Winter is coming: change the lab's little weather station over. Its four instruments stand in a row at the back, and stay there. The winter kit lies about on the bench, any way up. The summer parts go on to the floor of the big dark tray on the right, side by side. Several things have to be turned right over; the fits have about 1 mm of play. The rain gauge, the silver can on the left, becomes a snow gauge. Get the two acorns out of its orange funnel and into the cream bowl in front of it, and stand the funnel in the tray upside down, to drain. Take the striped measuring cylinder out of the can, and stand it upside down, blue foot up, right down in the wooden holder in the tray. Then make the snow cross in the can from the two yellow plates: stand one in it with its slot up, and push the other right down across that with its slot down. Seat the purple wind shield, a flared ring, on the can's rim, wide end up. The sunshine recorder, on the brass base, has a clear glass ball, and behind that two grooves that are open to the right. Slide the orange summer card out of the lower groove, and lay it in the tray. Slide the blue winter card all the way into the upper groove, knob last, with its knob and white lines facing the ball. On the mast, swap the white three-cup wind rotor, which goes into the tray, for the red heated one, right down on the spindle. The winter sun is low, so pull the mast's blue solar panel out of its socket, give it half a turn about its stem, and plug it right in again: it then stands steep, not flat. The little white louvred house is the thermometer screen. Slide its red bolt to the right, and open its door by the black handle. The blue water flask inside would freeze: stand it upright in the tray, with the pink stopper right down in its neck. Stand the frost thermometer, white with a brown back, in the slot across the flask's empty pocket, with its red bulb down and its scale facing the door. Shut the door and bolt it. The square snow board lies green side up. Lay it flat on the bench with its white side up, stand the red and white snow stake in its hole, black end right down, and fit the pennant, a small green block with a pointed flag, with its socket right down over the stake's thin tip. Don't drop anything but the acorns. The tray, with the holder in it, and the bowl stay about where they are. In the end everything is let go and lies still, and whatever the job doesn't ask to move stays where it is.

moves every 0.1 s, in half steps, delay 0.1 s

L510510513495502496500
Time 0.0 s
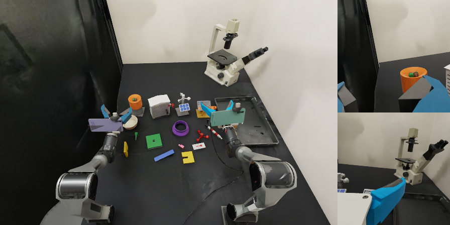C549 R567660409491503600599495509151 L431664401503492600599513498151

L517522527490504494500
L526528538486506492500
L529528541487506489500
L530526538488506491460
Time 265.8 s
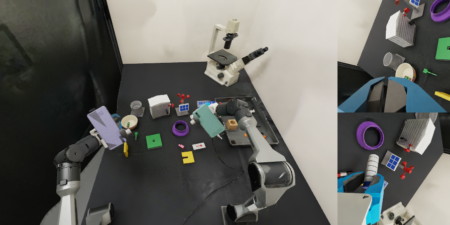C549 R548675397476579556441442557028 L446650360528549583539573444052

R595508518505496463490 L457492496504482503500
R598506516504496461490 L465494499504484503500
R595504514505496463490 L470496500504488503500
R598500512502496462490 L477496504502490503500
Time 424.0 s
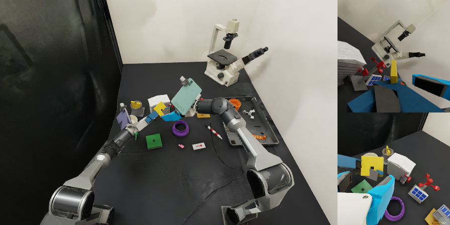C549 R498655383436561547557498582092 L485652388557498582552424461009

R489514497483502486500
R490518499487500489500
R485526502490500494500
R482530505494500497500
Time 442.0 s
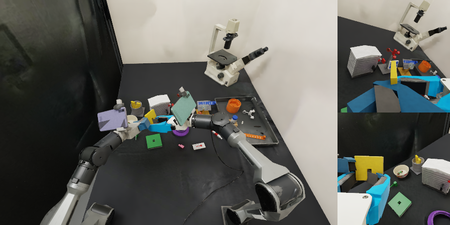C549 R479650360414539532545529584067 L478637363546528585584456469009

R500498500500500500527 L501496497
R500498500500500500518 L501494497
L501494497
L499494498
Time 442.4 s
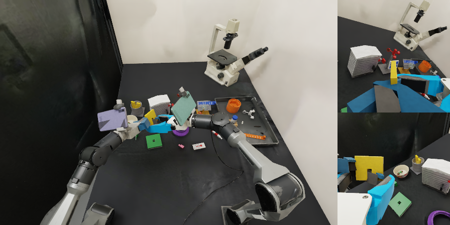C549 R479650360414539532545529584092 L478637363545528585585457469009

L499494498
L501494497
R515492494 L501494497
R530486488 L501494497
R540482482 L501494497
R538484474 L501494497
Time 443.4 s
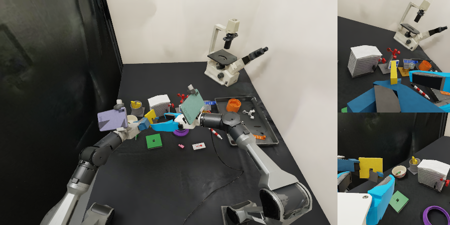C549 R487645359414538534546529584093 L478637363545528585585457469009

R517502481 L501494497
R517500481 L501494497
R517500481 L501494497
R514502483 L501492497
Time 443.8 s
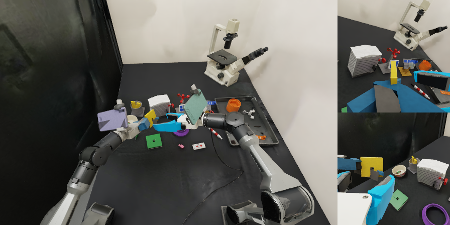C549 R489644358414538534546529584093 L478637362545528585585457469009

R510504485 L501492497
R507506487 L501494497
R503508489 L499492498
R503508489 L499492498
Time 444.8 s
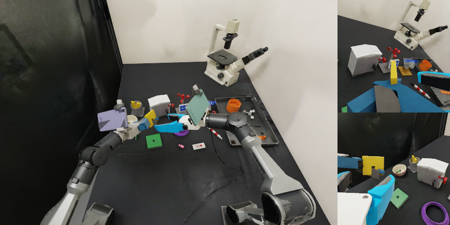C549 R491644357414539533545529584093 L478637362545529584585457469009

R501502497 L502490499
L501492497
L501492497
L502492499
L491498517504496500492
L479504532506490503492
L465510556510484506492
L455520571511480508492
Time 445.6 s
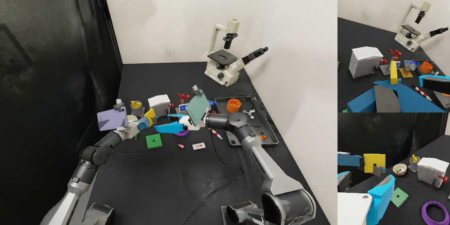C549 R491644356414539532545529584093 L476637365543527586586458470009

L458518564511482508492
R506504499499502498500 L457516567513482507492
R513508499497506495500 L455512571517482509492
R518512499494508494500 L451512577517480511492
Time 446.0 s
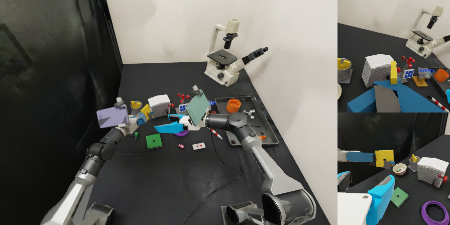C549 R491644356414540533546529584093 L470641375534524591590464476009

R514528508492512493500 L451514580519482514492
R508540518491516491500 L452512582521484513492
R506550527490520490500 L455510580522486515492
R498558538491524489492 L458508581524490514492
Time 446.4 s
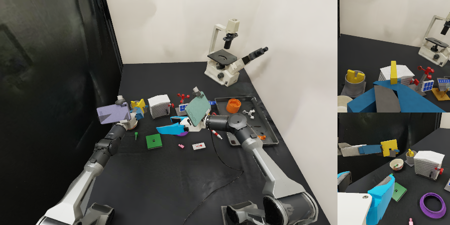C549 R494649357418545536552531580093 L463645388523518596595473482009

R495564549493526488492 L459506580525494516492
R493568557495528487485 L464506579524496514492
R486566561499528489485 L469508576524500514492
R481560561504526491485 L469510576524502514492
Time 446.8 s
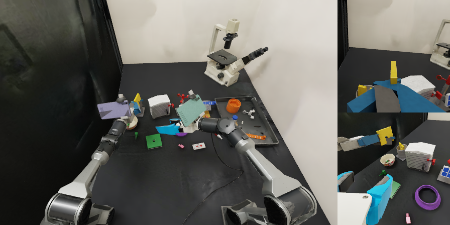C549 R493657362425551543562530572080 L457648400518510598597482484009

R477554561507524492485 L471506576523502512492
R474548560512522493485 L474510574524506510492
R471544559515520494485 L476508573524510510492
R470540558518518495485 L477510570523514508492
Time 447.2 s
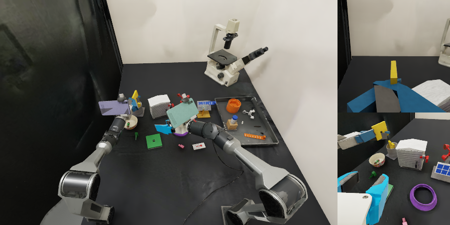C549 R488667371435554554573525563054 L450655415518501598598491482009

R466540562522516495488 L480522563519516505492
R463542566527516494494 L483530555518518504492
R471534555525512495500 L488524541514516501492
R473532558528510496500 L492524527512514500492
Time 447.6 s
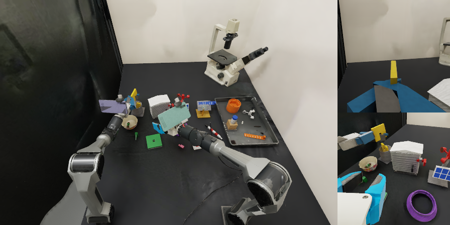C549 R483675380442550564579516559040 L446663426526495596596496474009

R470532565532510496500 L495524519509512500492
R472522552528506496500 L498512513509510500492
R466524551533502498500 L498508505506506499492
R460526556537500500500 L500504500504504500492
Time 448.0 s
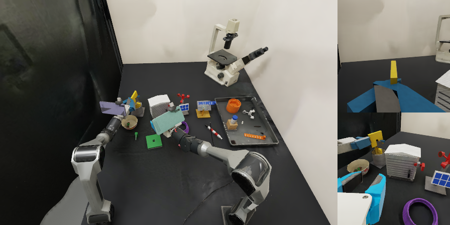C549 R480681388446543572582508556040 L445670429531493595595497469009

R463516545530500501500 L502496499
R451520536531492506500 L499498498
R440518536534486511500 L498500497
R443508529530486513500 L498498497
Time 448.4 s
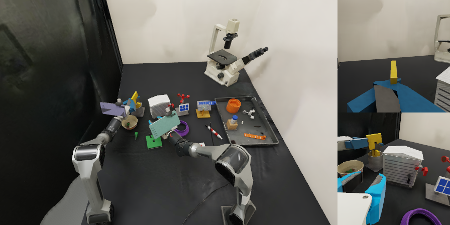C549 R475689396446532578582498557040 L445672430532493594594496467009

R441506517525482516500 L498496497
R444502510521482518500 L498496497
R444500506520480519500 L498496497
R456496504515484515500 L498496497
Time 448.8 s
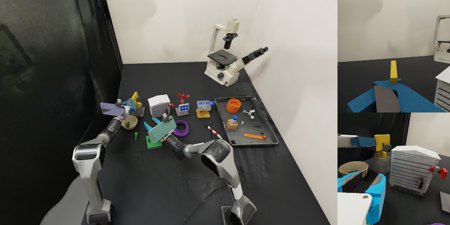C549 R467696399438521576577497564040 L445672430533492594594496467009

R462492501512486514500 L498494497
R465490503511490512500 L496494497
R467490502511490512500 L496494497
R470490500510490510500 L496496497
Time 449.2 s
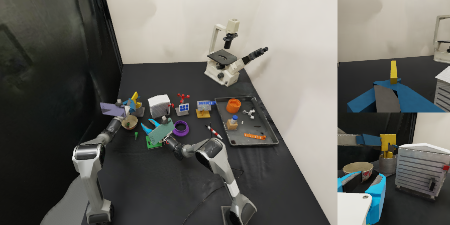C549 R461699399432515572573499569040 L445672429533492594594496467009

R475490500508492510500 L499496498
R479486500507494508500 L499496498
R481484503508494507500 L499496498
R481484506508496507500 L499496498
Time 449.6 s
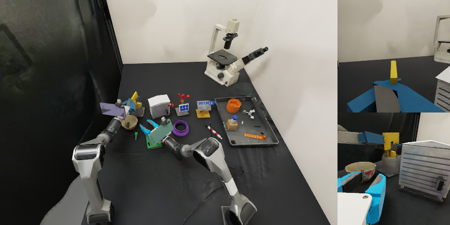C549 R459701399430513570570500571040 L445672429533492594594496467009

R479484507508496507500 L499496498
R482484505508496507500 L499496498
R485482502507496505500
R488480500507498505500
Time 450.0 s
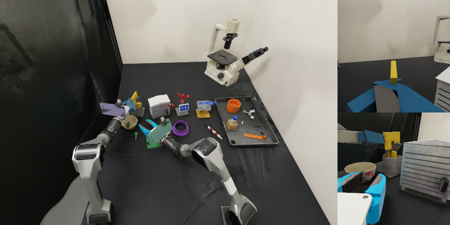C549 R457701400429512569570501572040 L445672429533491594594497467009

R491478500507498505500
R493480499507498505500
R493480499507498505500
R493480499506498503500
R493482499505498504500
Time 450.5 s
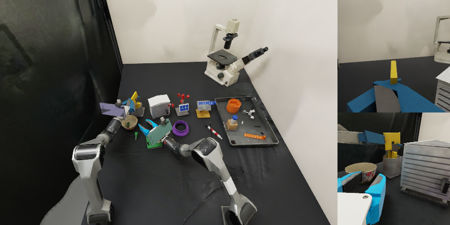C549 R457701400428511569569501572040 L444672429533491594594497467009

R493482499505498504500
R493482499506498503500
R493482499506498503500
R493482499506498503500
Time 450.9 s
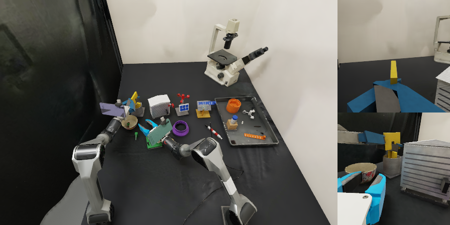C549 R457701400428511569569501572040 L444672429533491594594497467009

R493482499506498503500
R493482499506498503500
R493482499506498503500
R494484501506498503500
R496488500
R497494499
hold
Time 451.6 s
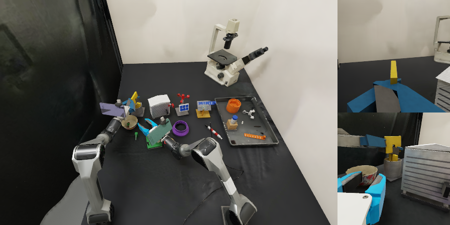C549 R456699400428508569569501573040 L445672429533491594594497467009

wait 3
L501502502498502497492
hold
L500502504
L498500505
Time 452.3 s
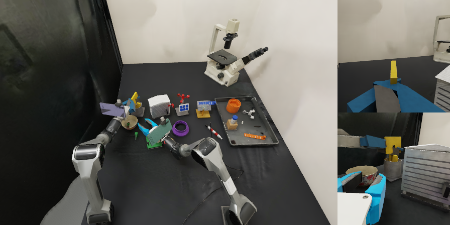C549 R456699400428508568569501573040 L445672429533492594594497466009

L498498505
L498502505
L498506505
L498510505
L498510505
L498512505
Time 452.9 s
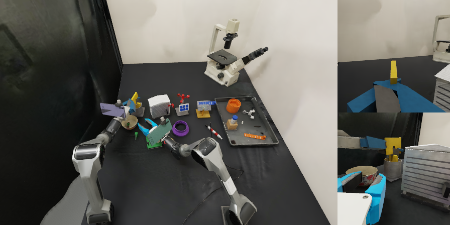C549 R456699400428508568569500573040 L445673429534492594594496466009

L497512504
L497514504
L496514505
L496516505
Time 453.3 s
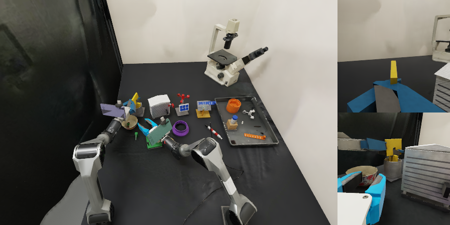C549 R456699400428508568569500573040 L445674429534491593594496465009

L496518505
L496518505
L495518503
L495518503
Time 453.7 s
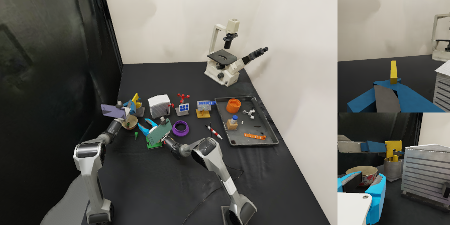C549 R456699400428508568569500573040 L445676429535491593594496465009

L497516504
L497516504
L497516504
L497514504
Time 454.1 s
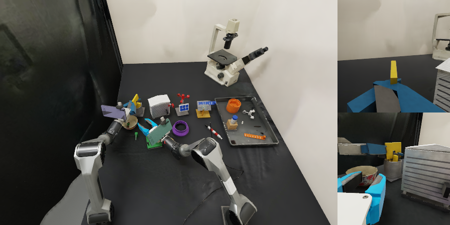C549 R456699400428508568569500573040 L445678429534491593594496465009

L497510504
L498510501
L497510499
L496508497
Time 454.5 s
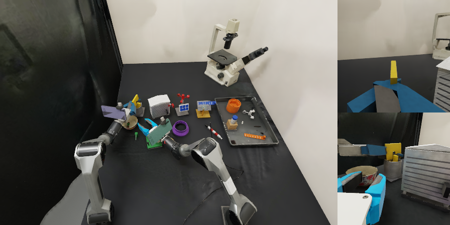C549 R456699400428508568569500573040 L445678429534491593594496465009

L494508497
L494506497
L492506498
L493506499
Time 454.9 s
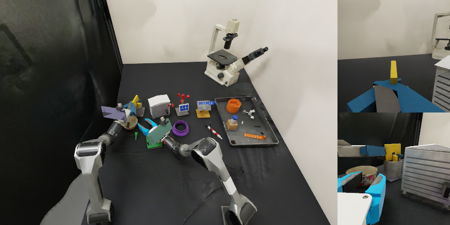C549 R456699400428508568569500573040 L445679428535491593594496465009

L493508499
L495510503495498498492
L495512507490498499492
L496512509488498500492
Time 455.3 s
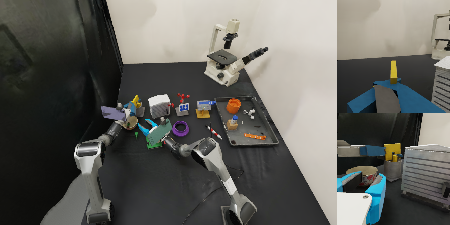C549 R456699400428508568569500573040 L445679428535491593594496465009

L497514511487498501492
L499516510488498502492
L498520508489498501492
L499522507489498501492
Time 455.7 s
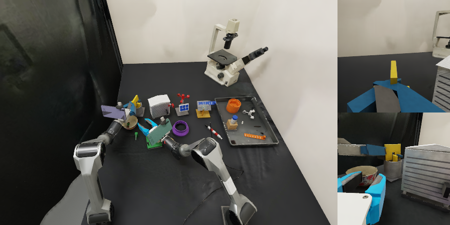C549 R456699400428508568569500573040 L445679429534494594594495465009

L501526506489498501492
L501528506489498501492
L501530506489500501492
L503528505490500503492
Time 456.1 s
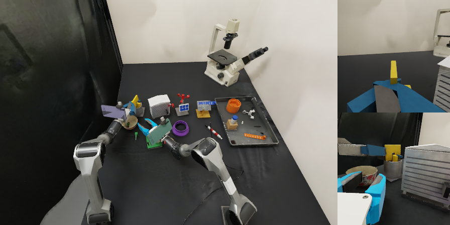C549 R456699400428508568569500573040 L444680430534496594594495466009

L505522504492500502492
L503520505493500499492
L502518503493500499492
L502518503
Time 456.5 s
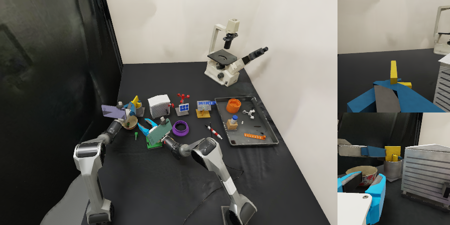C549 R456699400428508568569500573040 L445681430534497594594495466009

L502518503
L502516503
L502516503
L502518503
L502516503
L502516503
L502516503
L502516503
L502508503497500499492
L503498501
L502486499503500501492
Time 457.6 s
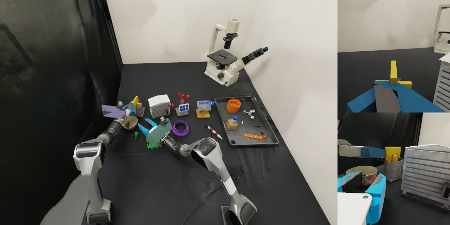C549 R456699400428508568569500573040 L444682430534499594594495466009

L502478499
L502472499
L502464499503500498492
L502454499506502494492
L502448499510502490492
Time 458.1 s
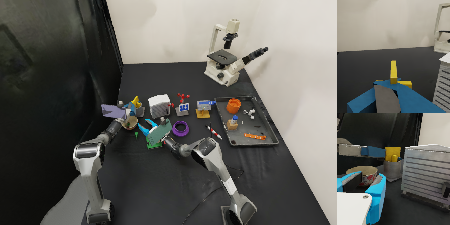C549 R456699400428508568569500573040 L445681430534500594594495466009

L500446500511502487492
L497446499513502486492
L496444500513500486492
L494448501511500487492
